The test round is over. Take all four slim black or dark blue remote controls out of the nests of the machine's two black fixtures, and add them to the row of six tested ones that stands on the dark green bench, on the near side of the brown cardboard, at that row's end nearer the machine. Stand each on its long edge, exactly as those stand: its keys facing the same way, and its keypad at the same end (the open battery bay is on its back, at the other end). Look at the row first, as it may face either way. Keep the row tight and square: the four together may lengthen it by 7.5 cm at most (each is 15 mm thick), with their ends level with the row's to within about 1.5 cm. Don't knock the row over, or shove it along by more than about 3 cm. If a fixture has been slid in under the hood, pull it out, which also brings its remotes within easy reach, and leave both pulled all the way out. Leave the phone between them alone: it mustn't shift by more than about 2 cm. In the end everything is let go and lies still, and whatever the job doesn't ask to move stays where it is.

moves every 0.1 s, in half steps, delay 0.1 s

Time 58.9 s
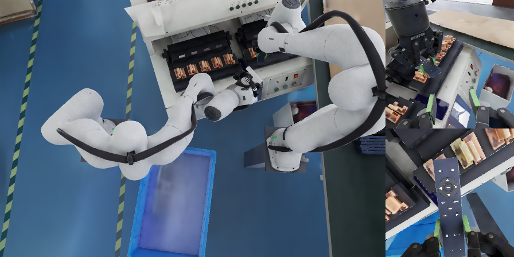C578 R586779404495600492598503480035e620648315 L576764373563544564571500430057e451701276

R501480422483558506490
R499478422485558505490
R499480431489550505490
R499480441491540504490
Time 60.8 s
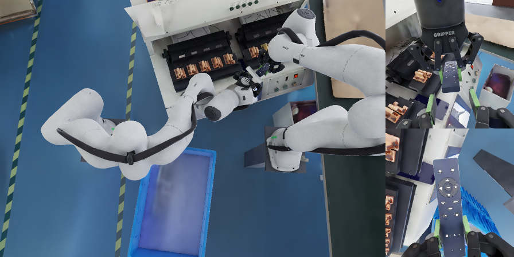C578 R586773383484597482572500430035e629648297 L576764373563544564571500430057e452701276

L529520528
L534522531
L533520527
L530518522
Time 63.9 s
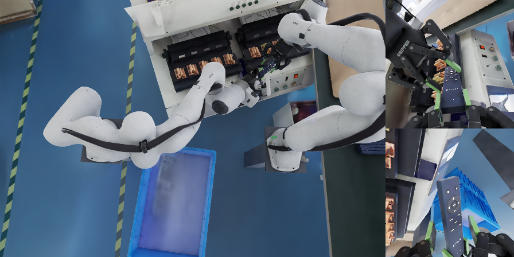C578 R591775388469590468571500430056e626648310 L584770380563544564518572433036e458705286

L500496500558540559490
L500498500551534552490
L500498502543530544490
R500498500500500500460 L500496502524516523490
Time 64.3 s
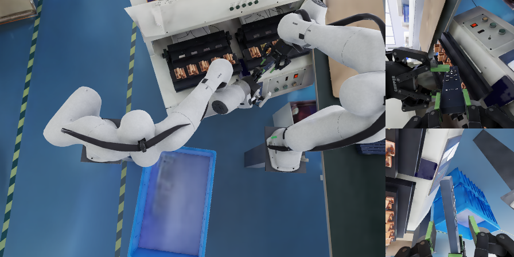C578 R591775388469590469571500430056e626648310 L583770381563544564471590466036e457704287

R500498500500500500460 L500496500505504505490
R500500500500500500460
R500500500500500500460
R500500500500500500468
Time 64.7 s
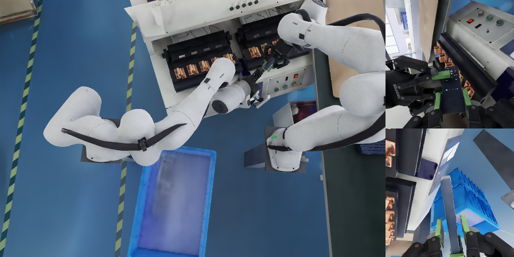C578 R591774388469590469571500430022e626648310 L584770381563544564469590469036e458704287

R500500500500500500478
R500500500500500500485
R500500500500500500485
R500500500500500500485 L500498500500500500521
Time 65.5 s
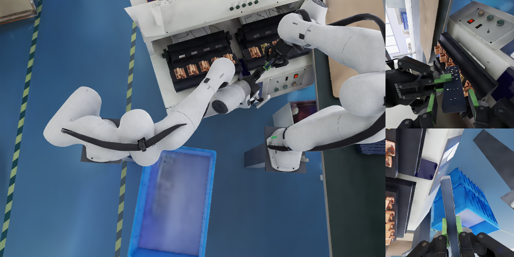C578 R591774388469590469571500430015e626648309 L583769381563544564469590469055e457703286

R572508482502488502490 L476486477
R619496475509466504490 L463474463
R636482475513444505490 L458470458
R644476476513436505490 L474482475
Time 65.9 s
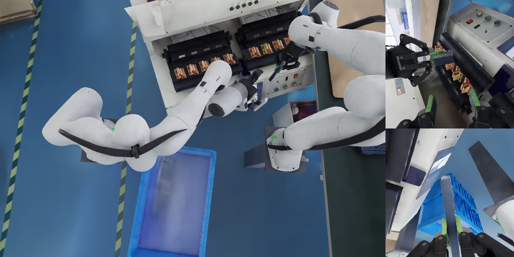C578 R608775384473591468583505445015e629648306 L579766375563544564469590469057e454701282

R646480475513436505490 L490496494
R648484475513436505490 L504504507
R646484473515436505490 L505502505
R645494469516436507490 L504502499
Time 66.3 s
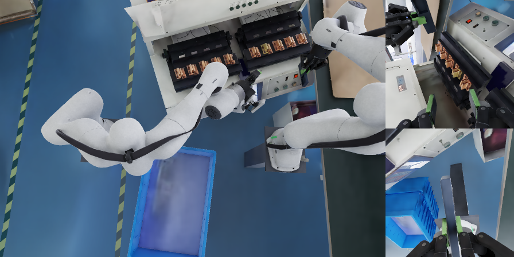C578 R642770379487594468599513497015e635649296 L576764373563544564469590469057e452698278

R646504465514434507490
R643516460513436505490
R640522458515436505490
R635530453516438507490
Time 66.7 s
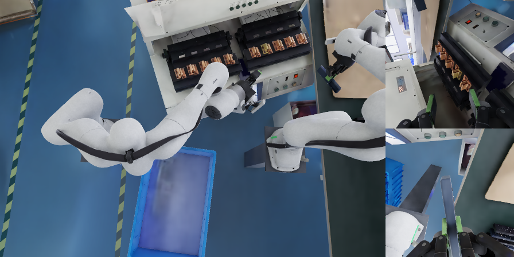C578 R668772372495596473591515539015e638650290 L576764373563544564469590469057e452699278

R636536449516438507490
R632546448515440505490
R630552448515442505490
R627558445513442505490
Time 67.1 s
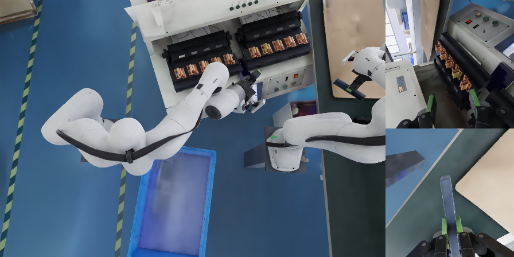C578 R696780361501599484563512577015e642652286 L576764373563544564469590469057e452699279

R627558447513442503490
R607550457511450504490
R573534471507468503490
R572528474507468503490
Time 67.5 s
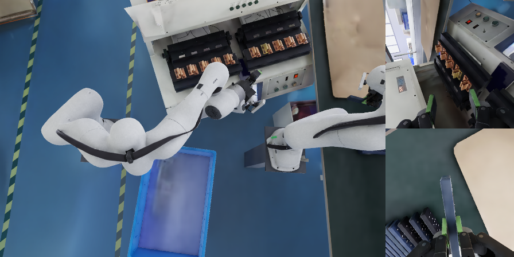C578 R720791350502600494527505596015e650654290 L576764373563544564469590469057e452699279

R558524477505474503490
R566534467507472505490
R573534467507464503490
R554522477504480501490
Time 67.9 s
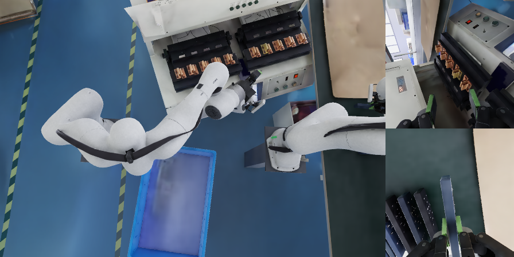C578 R734797344501600499503501600015e659659285 L576764373563544564469590469057e452699279

R521508491
R497494505
R498494500
hold
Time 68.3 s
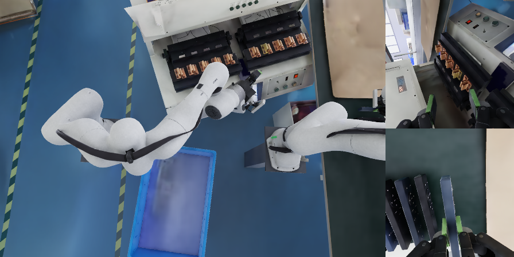C578 R736798343500600500502500600015e664662281 L576764373563544564469590469057e452699279

R502502498
R500500502
hold
hold
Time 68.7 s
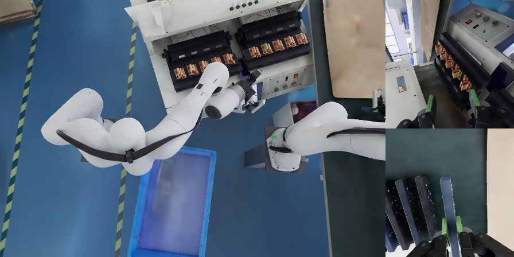C578 R736798343500600500502500600015e664662281 L576764373563544564469590469057e452699279

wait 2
R500514492
R501528485
R499542488
R501546494
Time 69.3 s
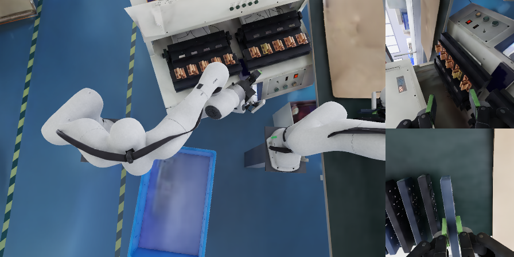C578 R736803340500600500502500600015e666664280 L576764373563544564469590469057e452699279

R502534498
R502520502
R502510502
R500508502
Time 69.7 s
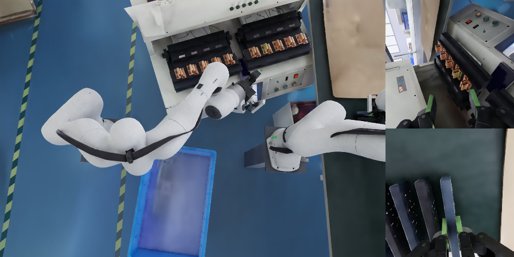C578 R736807340500600500502500600015e669667279 L576764373563544564469590469057e452699279

R500508502
R500508500
R498506500500500500514
R498506500500500500506
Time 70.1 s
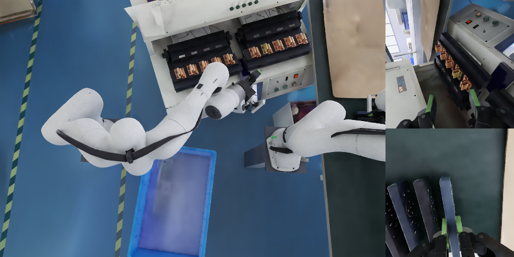C578 R736808340500600500502500600015e670667279 L576764373563544564469590469057e452699279

R498506500500500500506
hold
hold
hold
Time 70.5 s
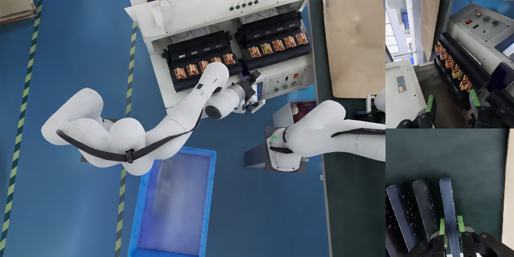C578 R736809340500600500502500600021e670667279 L576764373563544564469590469057e452699279

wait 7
R500482500
R500466500
R500446498
R495440497
R495466505502538502523
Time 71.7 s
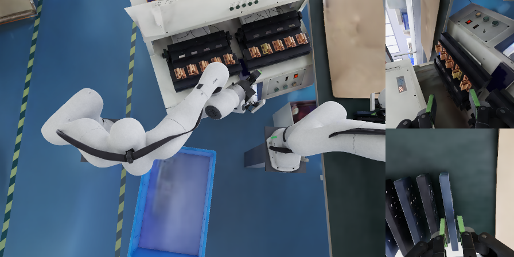C578 R737799340501600499502501600021e666664281 L576764373563544564469590469057e452699279

R494494512502576502523
R495514524500586502520
R499510523498588500510
R502506518498588500500
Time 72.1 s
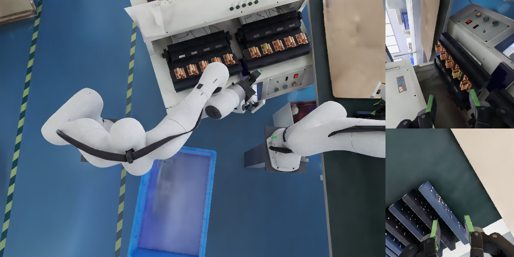C578 R736800344500600500560500580044e664662285 L576764373563544564469590469057e452699279

R500506516500588500500
R500508516500586500500
R502508518500586498500
R500508518500574500500
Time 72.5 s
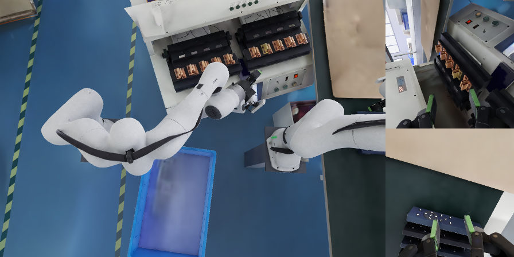C578 R736801347500600500597500526044e665661291 L576764373563544564469590469057e452699279

R499506515500564500500
R501502504500534500500
R500500500500508500500
hold
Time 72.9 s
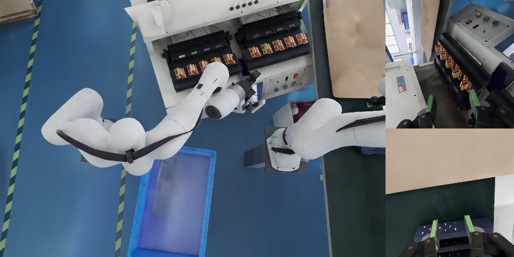C578 R736801349500600500600500499044e666661294 L576764373563544564469590469057e452699279

hold
hold
hold
hold
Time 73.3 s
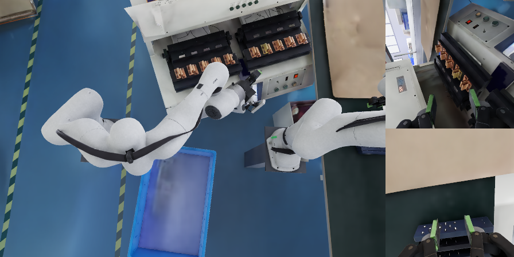C578 R736802349500600500600500498044e666661294 L576764373563544564469590469057e452699279

hold
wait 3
R502516500
R502532498
R503552495
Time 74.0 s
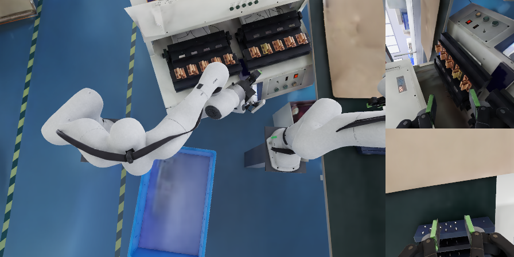C578 R736804349499600500600501498044e668662293 L576764373563544564469590469057e452699279

R505558495
R505536485
R504514474
R503498469
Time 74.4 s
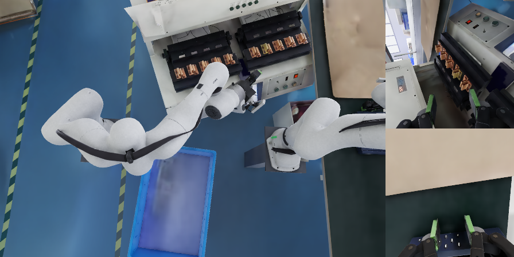C578 R736812345499600500600501498044e672666291 L576764373563544564469590469057e452699279

R499500469
R498500474
R502498471
R500500471
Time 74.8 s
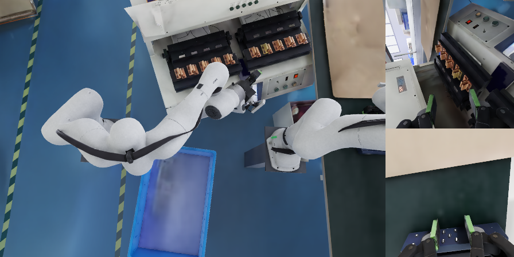C578 R736812340499600500600501498044e671665289 L576764373563544564469590469057e452699279

R498500472
R500500471
R500498471
R500500471
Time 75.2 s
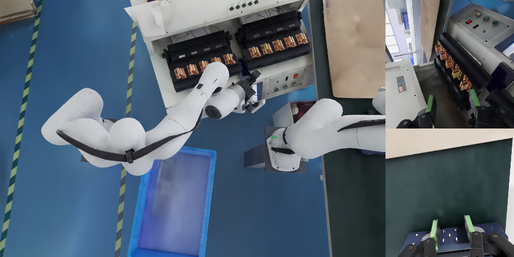C578 R736812335499600500600501498044e669665287 L576764373563544564469590469057e452699279

R500500471
R500500471
R500498471
R498498474
